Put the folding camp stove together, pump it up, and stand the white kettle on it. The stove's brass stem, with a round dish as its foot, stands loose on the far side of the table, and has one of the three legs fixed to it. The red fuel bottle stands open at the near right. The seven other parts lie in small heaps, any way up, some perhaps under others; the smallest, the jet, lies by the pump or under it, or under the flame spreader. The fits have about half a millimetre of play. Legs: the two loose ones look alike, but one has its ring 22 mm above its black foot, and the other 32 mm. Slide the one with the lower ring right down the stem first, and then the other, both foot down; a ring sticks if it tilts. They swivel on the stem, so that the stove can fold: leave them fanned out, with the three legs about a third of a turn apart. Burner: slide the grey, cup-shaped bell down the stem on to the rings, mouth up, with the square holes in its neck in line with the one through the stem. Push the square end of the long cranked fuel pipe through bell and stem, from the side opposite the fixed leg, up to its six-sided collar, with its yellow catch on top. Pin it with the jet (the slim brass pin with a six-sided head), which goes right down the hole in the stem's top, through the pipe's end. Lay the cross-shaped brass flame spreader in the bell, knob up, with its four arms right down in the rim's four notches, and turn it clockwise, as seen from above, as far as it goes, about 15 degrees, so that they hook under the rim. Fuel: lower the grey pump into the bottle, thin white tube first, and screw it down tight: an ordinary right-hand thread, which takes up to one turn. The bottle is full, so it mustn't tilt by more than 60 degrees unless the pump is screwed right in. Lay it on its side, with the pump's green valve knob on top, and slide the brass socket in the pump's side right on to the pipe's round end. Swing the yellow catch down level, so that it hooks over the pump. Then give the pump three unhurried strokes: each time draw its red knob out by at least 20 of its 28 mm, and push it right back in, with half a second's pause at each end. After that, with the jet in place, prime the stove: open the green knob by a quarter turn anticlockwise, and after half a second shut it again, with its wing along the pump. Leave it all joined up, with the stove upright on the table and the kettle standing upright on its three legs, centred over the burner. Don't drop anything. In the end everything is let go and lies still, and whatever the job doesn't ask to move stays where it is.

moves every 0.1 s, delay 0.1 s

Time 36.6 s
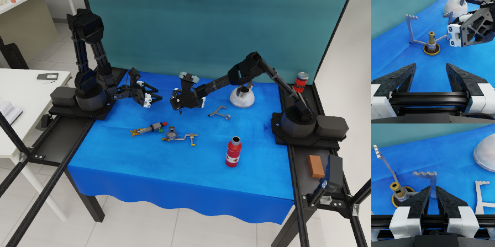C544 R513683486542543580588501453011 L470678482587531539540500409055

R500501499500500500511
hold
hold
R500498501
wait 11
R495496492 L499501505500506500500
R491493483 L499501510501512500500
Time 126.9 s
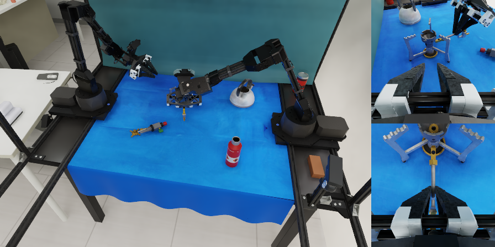C544 R498684469498583556600501503007 L464669505587532463460505409021

L494519495496499501500
L494516495496499501500
L494515495496500501500
L494514495496500501500
L494513495497500501500
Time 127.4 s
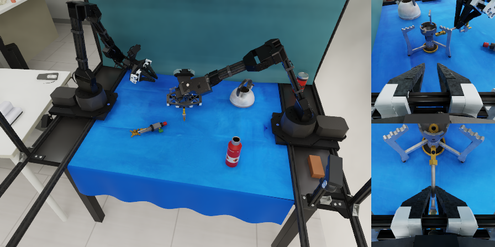C544 R498684469498583556600501503007 L463674506587532463460504409021

L494512495497500501500
L495511494497500501500
L495508495497499501500
L496505495497500501500
L496504494497500501500
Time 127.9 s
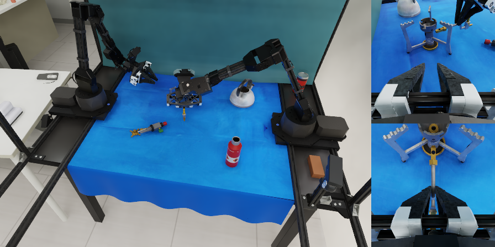C544 R498684469498583556600501503007 L463676506587532463460504408021

L495505494496500501500
L495504494497500501500
L496503494
L498502496
L498501498
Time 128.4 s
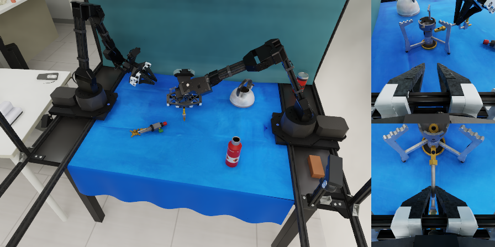C544 R498684469498583556600501503007 L462677505587532463460502408021

L499501499
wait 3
R500499503502500500493
R500499506503500500493
R500499507
R500500504
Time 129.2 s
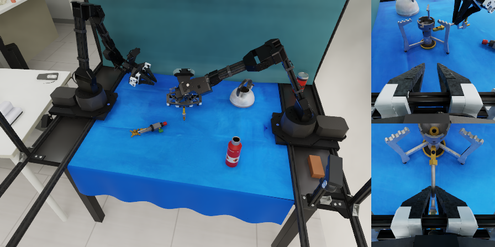C544 R498684470497582558600501503007 L462677505587531463460502408021

R501501503
R501501503
R501501503
R501501503
R501501503
R502501503
R501501502
hold
hold
R501501501
R501501502
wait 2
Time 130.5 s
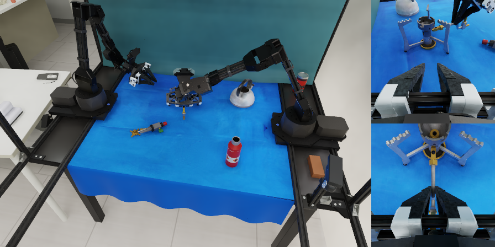C544 R498684471497581558600501503007 L462677505587531463460502408021

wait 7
R500500501500501501493
R500500502
R500499503
R500499503
R500499503
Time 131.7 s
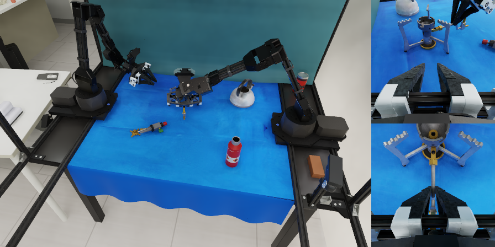C544 R498684472497581558600502502007 L462677505587532463460502408021

R500499503
R500500504
R499498504
R499498506
R500499507
R500498508
R500499508
R500499508
R500499508
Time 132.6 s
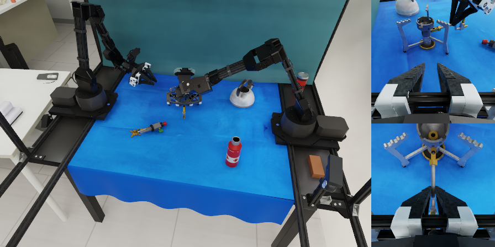C544 R498684473497581558600502502007 L462677505587532463460502408021

R500499507
R500499506
R500499506
R500499504
R500499503
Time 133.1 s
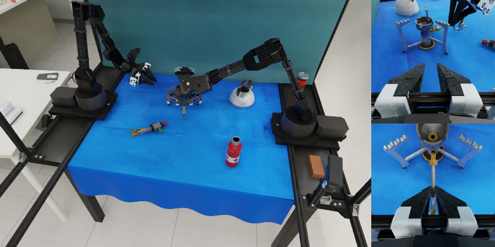C544 R498684474497581558600502503007 L462677505587532463460502408021

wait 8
R500499498
R500499495499499500493
R501500494
R501499492
R500499491
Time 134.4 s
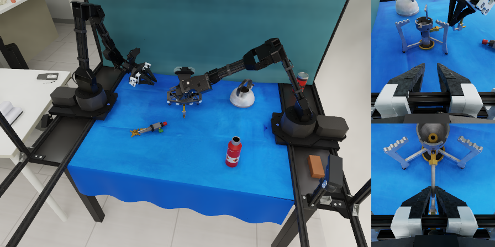C544 R498684474497582558600502502007 L462677505587532463460502408021

R500498492
R501498492
R500498493
R501499493
R500498493
R501498494
R501498495
R500499495
R499498497
R499498498
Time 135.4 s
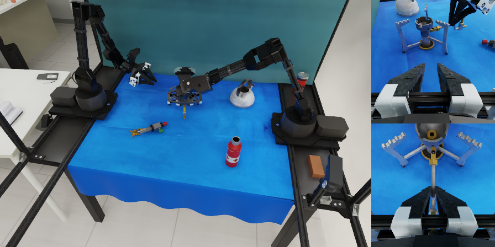C544 R499684473497582557600501503007 L462677505587532463460502408021

R499497499
R499498500
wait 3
R500499500499499500493
R500500498
hold
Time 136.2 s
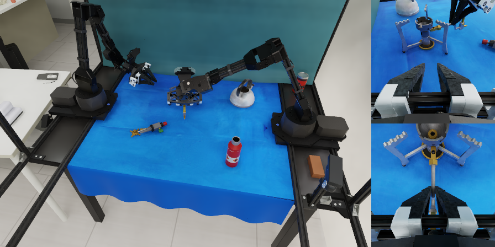C544 R498684473497582557600502503007 L462677505587532463460502408021

hold
hold
hold
hold
hold
hold
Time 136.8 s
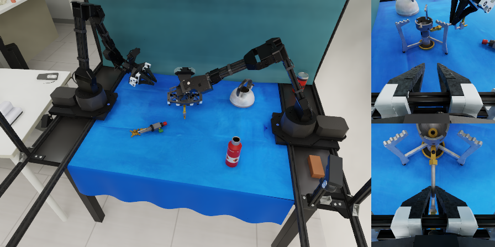C544 R499684472497583556600502503007 L462677505587532463460502408021

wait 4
R500500501500499500493
R500500502
R501501504
R501501505
R501501506
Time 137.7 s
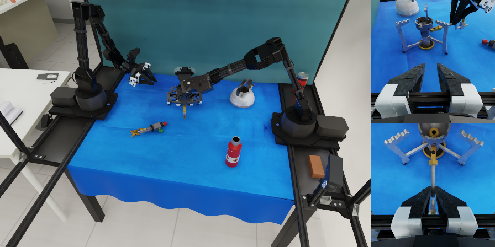C544 R498684472496583556600502505007 L462677505587532463460502408021

R501500506
R501500507
R501500508
R501500508
R501500508
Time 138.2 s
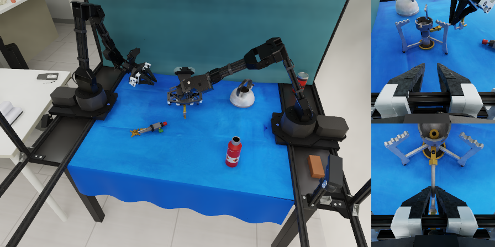C544 R498684473496583556600501505007 L462677505587532463460502408021

R501500507
R501500508
R500500507
R500500507
R501501506
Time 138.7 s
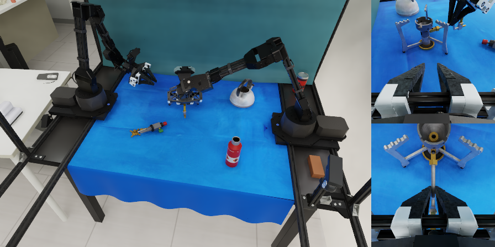C544 R498684474496583556600501505007 L462677505587532463460502408021

R501501506
R501501506
R501501507
R501500507
R500500506
R500500504
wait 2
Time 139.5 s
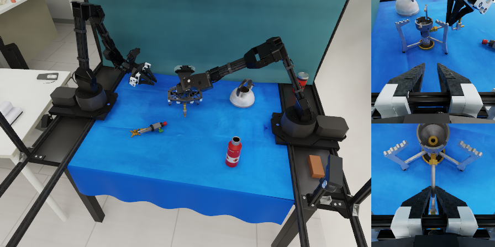C544 R499684476496583556600502505007 L462677505587532463460502408021

hold
R500500502
R499500503
R500500505
R500500507
R499500505
R500501506500500500493
R499501505
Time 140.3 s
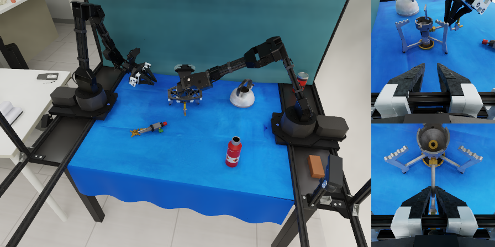C544 R499684478496583556600501505007 L462677505587532463460502408021

R499502505
R500501505
R499501505
R499500505
R499501505
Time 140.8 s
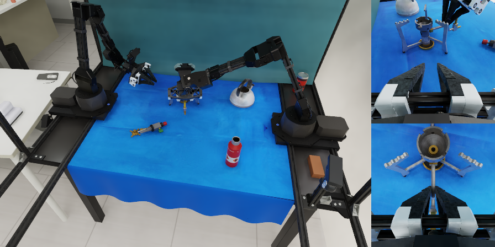C544 R499684480496583556600501505007 L462677505587532463460502408021

R500501503
R499501502
hold
hold
hold
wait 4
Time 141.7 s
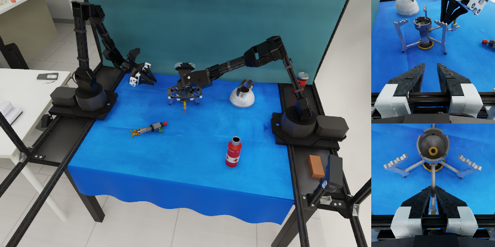C544 R499684481496583556600502505007 L462677505587532463460502408021

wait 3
R499501499501499500514
R500500500501499500514
R500501499500500500511
R501503498
R502502499
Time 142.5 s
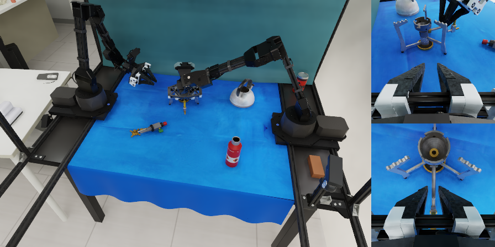C544 R498683482495582557600502505020 L462677505587532463460502408021

R501501499
R501501499
R501501499
hold
hold
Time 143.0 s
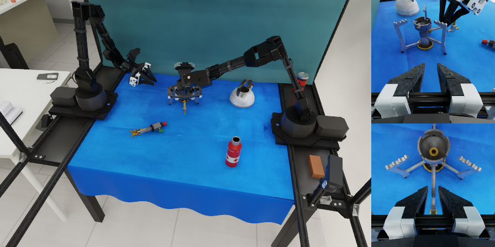C544 R498683481495582556600502505020 L462677505587532463460502408021

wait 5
R501502500
hold
hold
R501488496 L499500494494502505500
R502476491 L498501488489505511500
R501462488 L499501487490507513500
R497449487 L501500488493507512500
R497448487501498502500 L501499490495507511500
R499449486502499502500 L501499491496506511500
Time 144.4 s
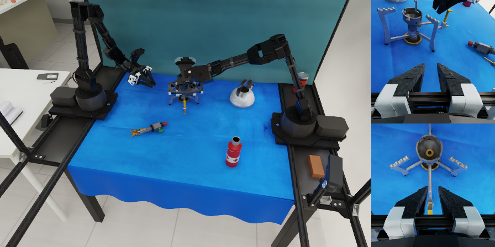C544 R500673479498583556600499504020 L460679499578540451456478413021

R500449485503499502500 L502499491497506511500
R500448482503499503500 L502499491497506511500
R499459486502499503500 L503498495499504507500
R501460483503500502500 L502498495499504507500
R503460480505500501500 L502498494499504509500
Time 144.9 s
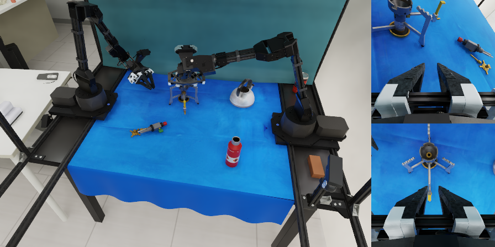C544 R501658474500581559600499503020 L460679495567548443456463418021

R505454476507500501500 L502498492499505511500
R502463479505499502500 L503498494501504508500
R504468475506500502500 L503498494502504508500
R507470472508501502500 L503498494502504509500
R509468464509502501500 L503498492501505511500
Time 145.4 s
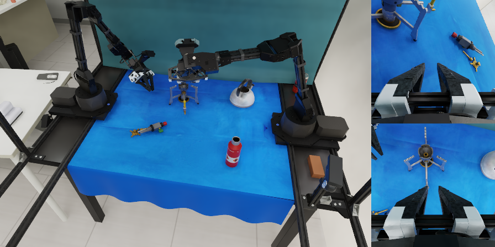C544 R504646465502575566600496501020 L459680491555556439460453421021

R507473470507501502500 L503498495502503508500
R508482469508501502500 L504498496503503507492
R510488468509502501500 L503498494503503509492
R512491461511502500500 L504498492503503511495
R509495467509500499500 L504497495504503507500
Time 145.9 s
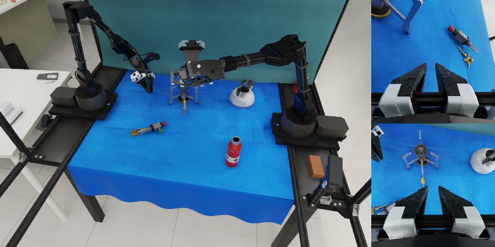C544 R508639451504566575600497497020 L458680487542565436467446423014

R508506469508500499500 L504498494505503507500
R509515470507502498500 L504498493505502509500
R511520465508502498500 L504497491506502511500
R508516472506500498500 L505497495505502507500
R505509484504499498500 L505498491507502509500
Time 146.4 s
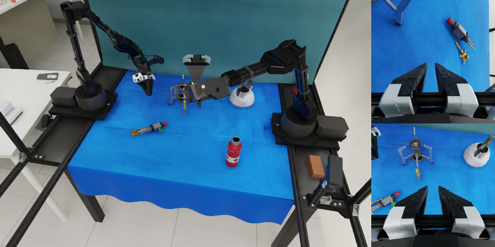C544 R512644437506559581600497495020 L457681482529573438474444421014

R502504495 L504498487509501513500
R501502499 L504498482513502515500
R501502499 L504498481515502515500
R500502499 L505498480517500513500
R500502499 L505498479518499511500
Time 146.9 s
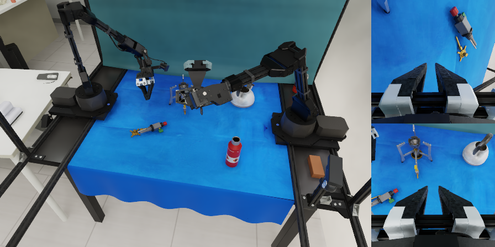C544 R512644436507558581600496495020 L456682474507587451491452413014

L506498479520498508500
L506497479520497506500
L507497477520496502500
L508497477520495499500
L509496477519494495500
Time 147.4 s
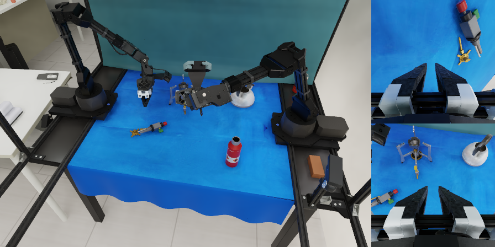C544 R512644436507557582600496495020 L454684464496598479506479402014

L509495476517494493500
L508496475515493490500
L508496474514493489500
L507496474511493486500
L506498475510493486500
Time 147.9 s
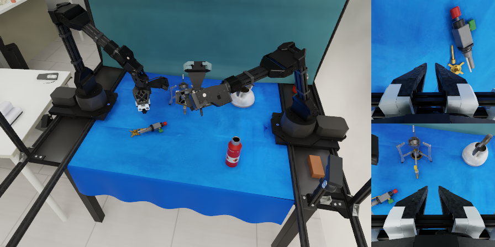C544 R513644436507557582600496495020 L455684454506600503521501402014

L506497483505497489500
L505497484503497490500
L504499486502494490500
L503498483502495489500
L503498487501499492500
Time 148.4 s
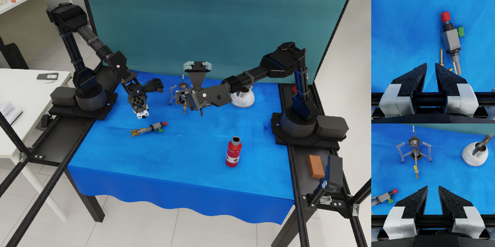C544 R513644436507557582600496495020 L455684447519598511533504406014

L503501490500500494500
L504503492500499495500
L503504491500499495500
L502506490500500495500
L502506491500500495500
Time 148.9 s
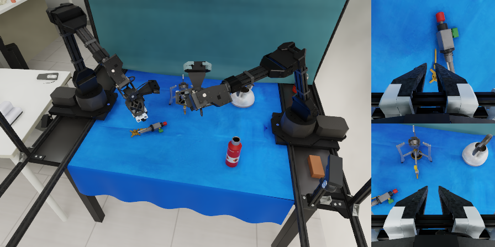C544 R512644436507557582600496495020 L455685445525596512537502407014

L502505491500500496500
L503503493500501497500
L502501495
L503500496
L502500496
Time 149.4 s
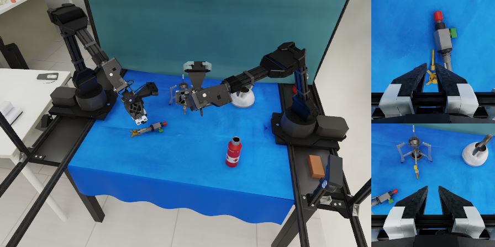C544 R512644436507557582600496495020 L455686444528595513538501408014

L503499496
L503499496
L502499496
L502500497
L502499498
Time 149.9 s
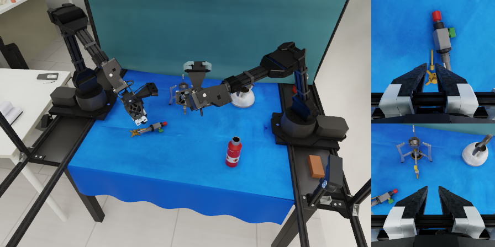C544 R512644436507557582600496495020 L455687443528595513537501407014

L502499499
hold
L502498499
hold
L501499499
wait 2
L501508501
L503514501
L502513502
L500513504
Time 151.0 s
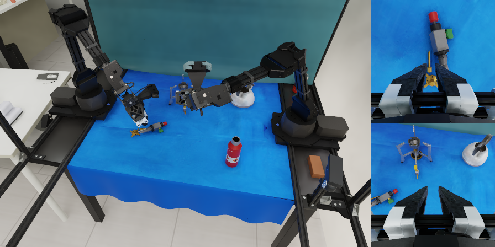C544 R512644436507557582600496495020 L457689442530595511536500407014

L499514505
L499515506
L498514507
L498513507
L497510508
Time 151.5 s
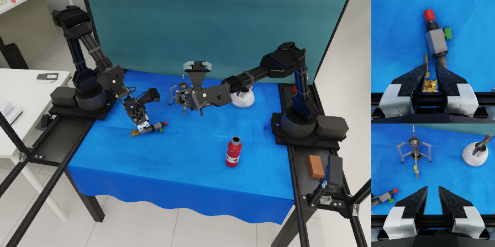C544 R512644436507557582600496495020 L458693441530595511536499407014

L497510507
L497511507
L497510507
L497507507
L496505508
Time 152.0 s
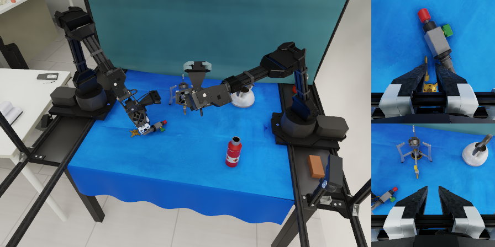C544 R512644436507557582600496495020 L458696441530595511536499407014

L497504507
L497504507
L496504507
L496504507
L497503506
L497503506
L497503505
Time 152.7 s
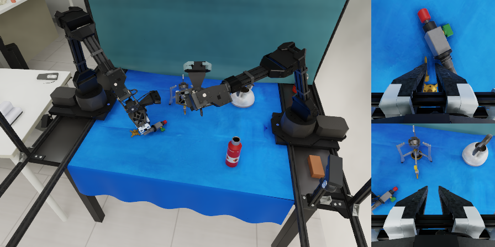C544 R512644436507557582600496495020 L458696442530595511536499407014

L497503505500499501486
L498501503500500500486
hold
hold
hold
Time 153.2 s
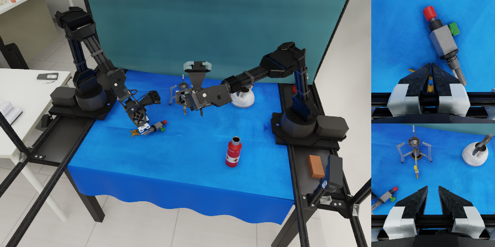C544 R512644436507557582600496495020 L457697443529595512537501407000

hold
L500492498
L500484499
L501471498
L502461498
L504470496
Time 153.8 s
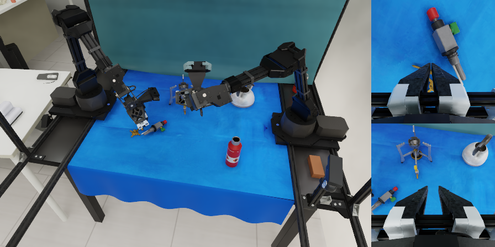C544 R512644436507557582600496495020 L456690444528595513537502407000

L504484496
L504493496
L505495495
L505495495
L505495495
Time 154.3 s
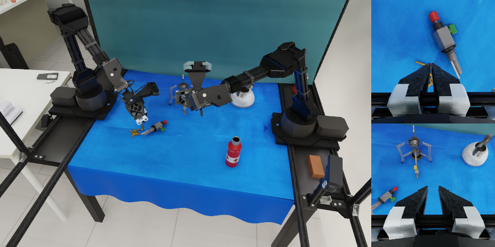C544 R512644436507557582600496495020 L456687444528595513537501407000

L503496496
L502497498
L501499499
hold
hold
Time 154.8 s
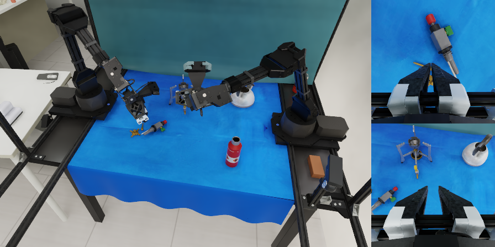C544 R512644436507557582600496495020 L457686443529595512537500407000

hold
L501499500500500500534
L500500499500500501534
L500500500500500500525
L500500500500500500506
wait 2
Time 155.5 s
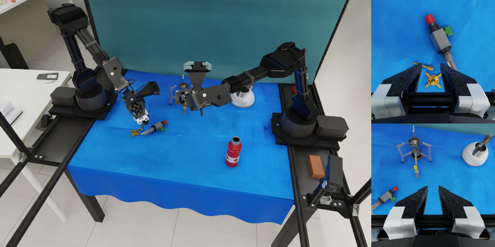C544 R512644436507557582600496495020 L457686443529595512536500407033

R503499500499493497500 L499501501499508499500
R505499502498486494500 L498500502499516499500
R507495502498481493500 L496501505499520499500
R507491503498480493500 L496502507499520498500
R507491502498480493500 L495502506498520498500
R508492503498481493500 L495502506499520498500
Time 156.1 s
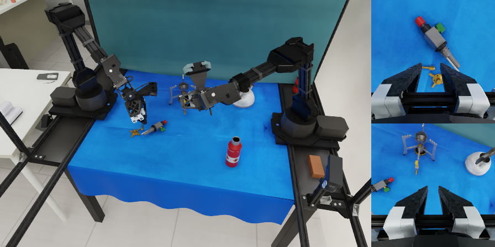C544 R514646437494559580596482520020 L457685443534594500506498400033

R508492503497480494500 L495502507499520499493
R508492503497480494500 L495503506498519499493
R507493503497480494500 L495503506498517499500
R508493502498480493500 L495502505498516499500
R508495503498481493500 L495502505498515499500
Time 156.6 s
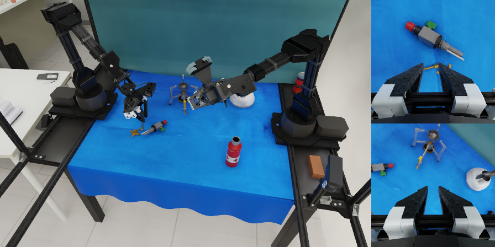C544 R517644438478564574583472549020 L456685445535593488472498404027

R508495503497481493500 L495503505498514499500
R507496502497480493500 L495503505498512500500
R507496503497481493500 L496503505498512500500
R505497505498489496500 L496502505498513500500
R502498505499496499500 L495503505498512500500
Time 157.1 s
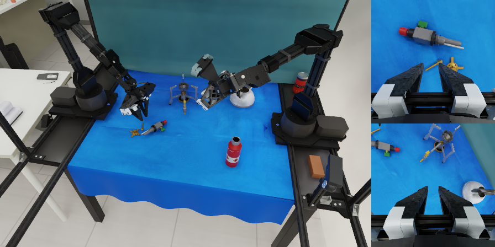C544 R520643438467570564561465571020 L455684446533592478448498415027

R501499505 L495503504498513500500
R500499503 L495503504498514500500
R500498504 L494503505497516500500
R501498504 L493503505497517500500
R500499503 L493504505497517501500
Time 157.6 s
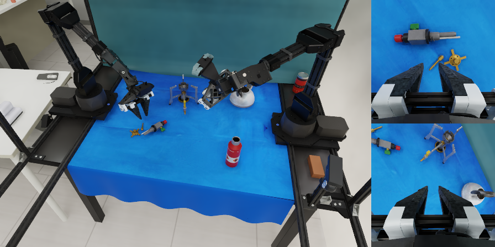C544 R520643438466570563561465571020 L454684447529590467426499433027

R500499502 L493504504498518501500
L494504504498519501500
L496502503498519500500
L497502503497519500500
L498501502497519500500
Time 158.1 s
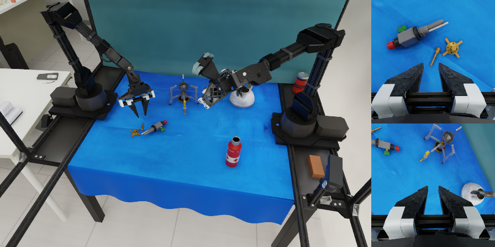C544 R520643439466570563561465571020 L451684449518589459408501461027

L497501503497519500500
L497501503498520500500
L498504502498515500500
L499507502498510501500
L499510501498507501500
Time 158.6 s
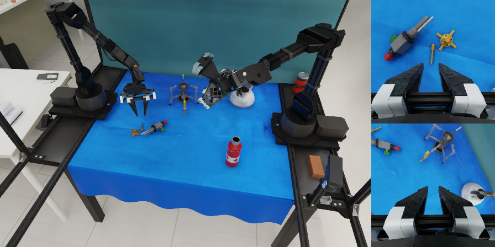C544 R520643439466570563561465571020 L450685450507588454401502488027

L499510500498506501500
L500507500499503501500
L500504500
hold
hold
